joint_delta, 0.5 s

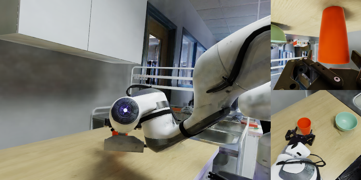R joints -70 -63 103 -137 -18 150 112, 539 110 110, 57 -74 -36, 80 60 1, 88. Camera 81 736 307, 55 -84 -4, -83 -55 8

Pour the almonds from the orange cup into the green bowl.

R457467514506488556506500
